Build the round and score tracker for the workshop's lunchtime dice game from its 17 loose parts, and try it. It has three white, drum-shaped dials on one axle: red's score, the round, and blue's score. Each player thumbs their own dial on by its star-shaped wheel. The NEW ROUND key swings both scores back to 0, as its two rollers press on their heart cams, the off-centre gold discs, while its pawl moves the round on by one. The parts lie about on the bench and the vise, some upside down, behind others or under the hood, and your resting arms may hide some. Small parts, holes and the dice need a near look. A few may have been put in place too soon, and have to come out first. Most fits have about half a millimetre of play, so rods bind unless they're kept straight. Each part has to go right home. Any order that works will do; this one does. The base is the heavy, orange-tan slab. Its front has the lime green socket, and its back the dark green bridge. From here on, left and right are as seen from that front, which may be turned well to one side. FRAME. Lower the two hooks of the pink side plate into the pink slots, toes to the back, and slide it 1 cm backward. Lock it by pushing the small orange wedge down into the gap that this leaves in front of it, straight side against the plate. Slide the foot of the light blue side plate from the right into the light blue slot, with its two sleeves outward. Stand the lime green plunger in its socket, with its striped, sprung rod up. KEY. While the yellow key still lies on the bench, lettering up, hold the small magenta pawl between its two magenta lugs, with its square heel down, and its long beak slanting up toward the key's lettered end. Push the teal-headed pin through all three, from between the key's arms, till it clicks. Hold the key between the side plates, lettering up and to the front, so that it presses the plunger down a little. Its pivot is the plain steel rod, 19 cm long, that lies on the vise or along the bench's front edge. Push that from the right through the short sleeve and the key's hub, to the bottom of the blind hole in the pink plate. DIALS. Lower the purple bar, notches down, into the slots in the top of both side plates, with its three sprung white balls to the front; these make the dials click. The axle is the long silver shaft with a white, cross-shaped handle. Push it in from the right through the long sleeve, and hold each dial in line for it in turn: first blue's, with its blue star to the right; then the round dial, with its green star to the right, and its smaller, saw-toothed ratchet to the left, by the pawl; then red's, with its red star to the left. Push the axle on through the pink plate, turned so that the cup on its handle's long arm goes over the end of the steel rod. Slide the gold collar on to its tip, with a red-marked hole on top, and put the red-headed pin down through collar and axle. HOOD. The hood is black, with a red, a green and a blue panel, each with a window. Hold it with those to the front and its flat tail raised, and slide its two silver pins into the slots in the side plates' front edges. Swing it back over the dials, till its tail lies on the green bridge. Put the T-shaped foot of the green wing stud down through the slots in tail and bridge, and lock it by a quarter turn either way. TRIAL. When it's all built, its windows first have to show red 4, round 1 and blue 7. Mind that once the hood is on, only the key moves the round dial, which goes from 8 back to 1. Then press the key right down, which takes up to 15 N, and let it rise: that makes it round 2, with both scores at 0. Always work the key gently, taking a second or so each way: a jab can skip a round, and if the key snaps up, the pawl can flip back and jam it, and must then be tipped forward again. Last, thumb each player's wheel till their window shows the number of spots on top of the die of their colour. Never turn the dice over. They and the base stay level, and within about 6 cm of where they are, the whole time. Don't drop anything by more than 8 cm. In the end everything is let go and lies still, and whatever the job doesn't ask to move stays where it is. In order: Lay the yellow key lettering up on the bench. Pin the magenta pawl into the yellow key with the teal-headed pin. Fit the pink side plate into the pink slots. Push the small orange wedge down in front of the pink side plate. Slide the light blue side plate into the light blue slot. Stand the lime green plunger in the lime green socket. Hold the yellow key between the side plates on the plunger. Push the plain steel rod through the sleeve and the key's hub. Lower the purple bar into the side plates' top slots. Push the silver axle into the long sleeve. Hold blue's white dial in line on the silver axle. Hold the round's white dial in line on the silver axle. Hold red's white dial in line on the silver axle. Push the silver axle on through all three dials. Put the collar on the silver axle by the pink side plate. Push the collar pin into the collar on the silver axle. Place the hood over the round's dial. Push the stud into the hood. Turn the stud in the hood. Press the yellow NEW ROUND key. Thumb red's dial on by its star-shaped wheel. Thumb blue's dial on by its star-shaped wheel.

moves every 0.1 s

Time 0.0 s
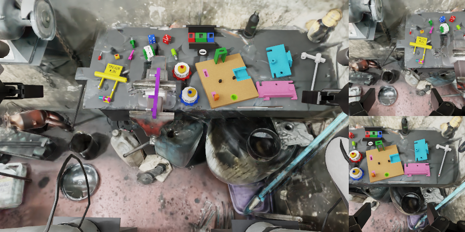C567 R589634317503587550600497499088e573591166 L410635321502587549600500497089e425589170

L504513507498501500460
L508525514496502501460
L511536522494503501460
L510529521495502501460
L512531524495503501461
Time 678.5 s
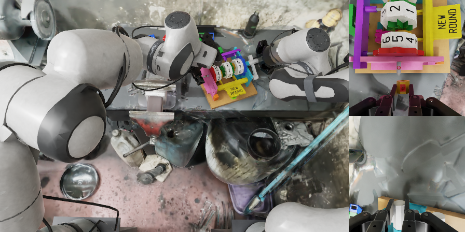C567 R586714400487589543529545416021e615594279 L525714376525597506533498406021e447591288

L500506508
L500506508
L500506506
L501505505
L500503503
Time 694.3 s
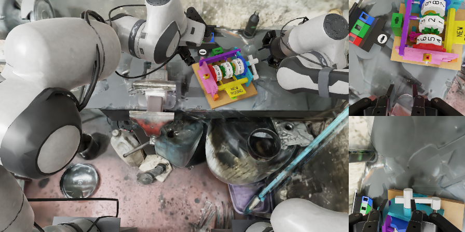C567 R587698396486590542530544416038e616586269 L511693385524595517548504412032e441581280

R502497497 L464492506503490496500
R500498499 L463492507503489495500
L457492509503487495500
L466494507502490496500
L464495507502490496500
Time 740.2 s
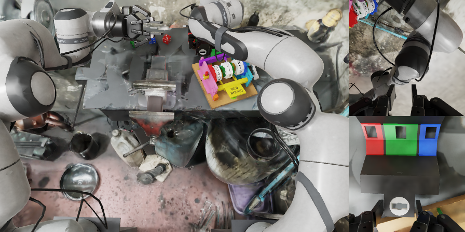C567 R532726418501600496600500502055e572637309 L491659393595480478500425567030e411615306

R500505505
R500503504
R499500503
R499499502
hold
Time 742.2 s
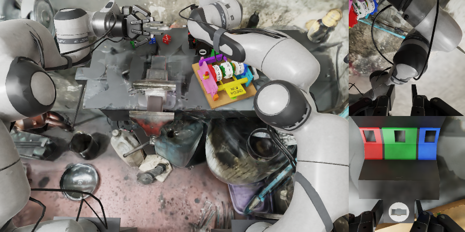C567 R532727419501600497600499501053e570639309 L491659393595480478500425567030e411615306

R500499498499500500460
R499499499500500500460
R499499499500500500460
R499499499500500500460
R499499499500500500460
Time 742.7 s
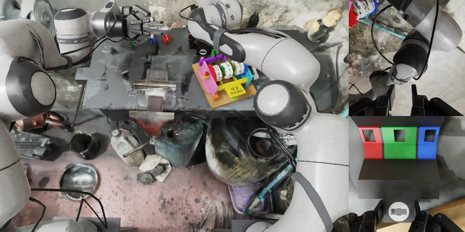C567 R532727419501600497600499501049e570639309 L491659393595480478500425567030e411615306

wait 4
R499495499
R500491498
R500481498
R501472498
R501460497
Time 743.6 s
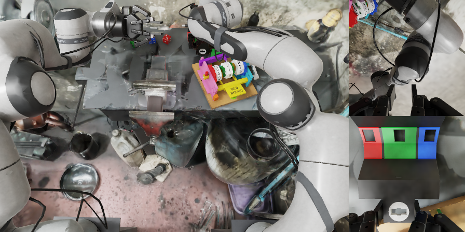C567 R531724419501600497600499502049e572636309 L491659393595480478500425566030e411615306

R501452494
R501462494
R501475494
R501488495
R499496496
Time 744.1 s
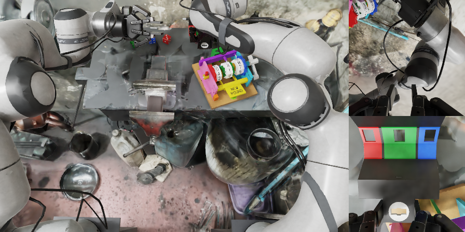C567 R532714417502600498600498503049e574629308 L491659393595480478500425566030e411615306

R499497498
R498496500
R498495501
R499495502
R499496502
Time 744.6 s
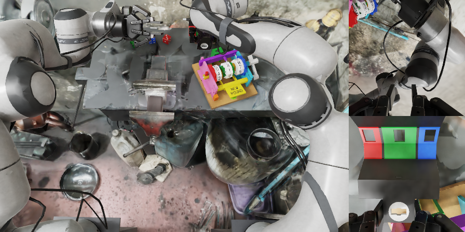C567 R532714417501600497600499501049e575629308 L491659393595480478500425566030e411615306

R500498501
hold
hold
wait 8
Re488492498
Re477483495
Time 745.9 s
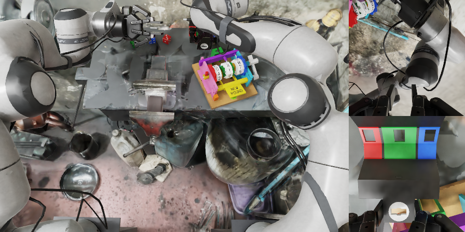C567 R532714416500600496600500499049e573628308 L491659393595480478500425566030e411615306

R501498503e466478493
R500494504502498497490e458478490
R498493503502497498490e457483490
R497495503502498499490
R499499504
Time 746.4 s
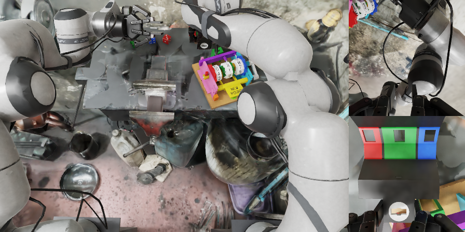C567 R531713416503600496600497501049e562621305 L491659393595480478500425566030e411615306

R501502503
R501502502
hold
R495497501
R493497500
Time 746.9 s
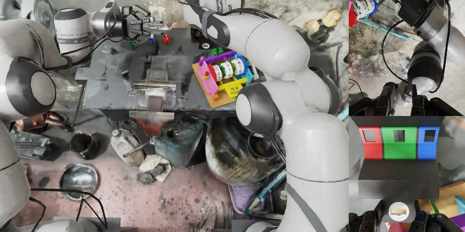C567 R533714417501600497600499500049e561621305 L491659393595480478500425566030e411615306

R493497500
R496498500
hold
hold
R502501500
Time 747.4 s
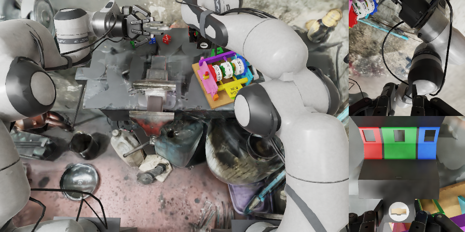C567 R531713417501600497600499501049e560621305 L491659393595480478500425566030e411615306

hold
hold
hold
R499478493
R498455487
R496438473
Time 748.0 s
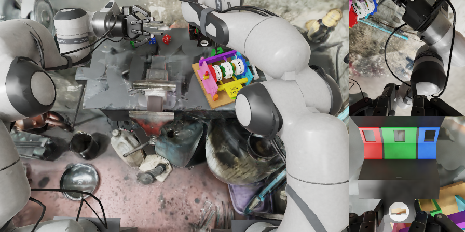C567 R531708418501600499600499501049e560617303 L491659393595480478500425566030e411615306

R495429458
R493435447495502504490
R493446440492503509490
R494461443490506515490
R497473450488507519490
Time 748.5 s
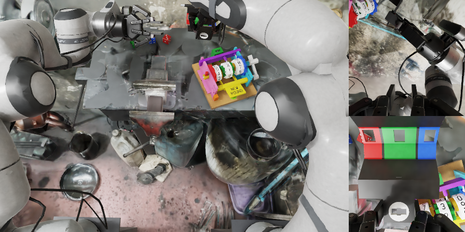C567 R527686405490599495599510497049e564598294 L491659393595480478500425566030e411615306

R499480455487507521490
R498482460487506522490
R495481462488505522490
R492479464489505523490
R490478464489505523490
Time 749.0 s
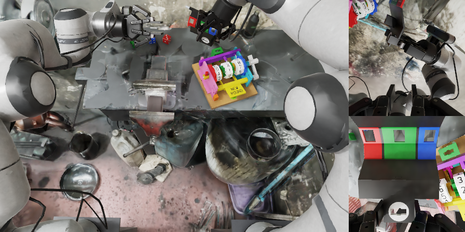C567 R526679394460590484591537484049e573591290 L491659393595480478500425566030e411615306

R490477464489505523490
R491477465489505523490
R491477466489505523490
R491477467489505523490
R490477468489505523490
